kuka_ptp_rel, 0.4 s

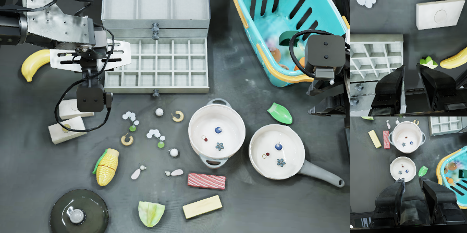R joints -6 -42 41 1 65 0, 18 -237 221, 3 43 -90, 100 -9 -1, 25. L joints 19 7 26 18 58 93, 171 159 65, 24 9 -97, -10 99 7, 21. Camera -254 -2 850, 36 -1 -93, 0 -100 1

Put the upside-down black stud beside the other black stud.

R: GRIP(24.8)
L: PTP_REL {A1 -5.03, A2 -11.95, A3 12.33, A4 -12.90, A5 -1.22, A6 14.42}
L: GRIP(27.5)
